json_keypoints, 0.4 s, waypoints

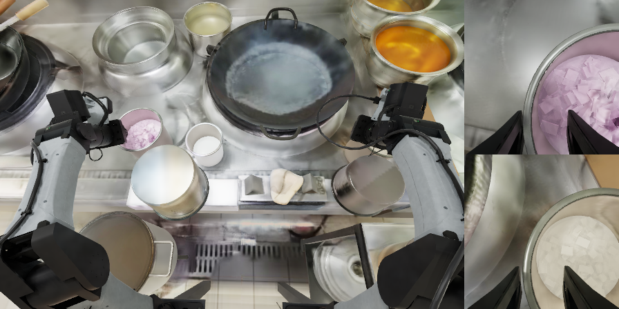R 481 -349 144, 50 -20 -84, -37 -93 0, 39. L 483 380 147, 53 11 -84, 22 -97 1, 39. Camera 152 -2 709, 42 5 -91, 2 -100 -5
{"right": {"points": [421.0, -324.9, 244.9, 492.4, -321.6, 144.1, 470.4, -376.4, 144.0]}, "left": {"points": [418.4, 366.8, 247.3, 489.1, 351.4, 147.0, 475.9, 409.1, 146.4]}}

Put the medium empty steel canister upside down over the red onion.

{"right": {"points": [418.8, -325.2, 281.6, 495.0, -323.0, 184.2, 472.6, -378.4, 183.7]}, "left": {"points": [417.1, 366.9, 286.0, 492.3, 353.7, 188.8, 479.1, 411.8, 188.9]}}
